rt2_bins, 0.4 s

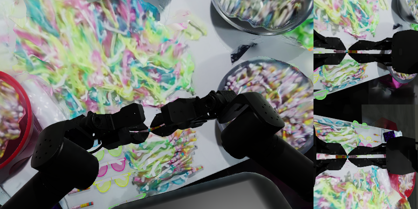R 272 -27 144, 0 60 -80, 100 -1 0, 9. L 272 15 139, 0 -47 -88, -100 -1 0, 9. Camera 152 4 959, 23 -6 -97, -26 -97 0

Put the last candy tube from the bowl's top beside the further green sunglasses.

0 128 128 129 128 128 129 188 128 128 128 128 128 128 249
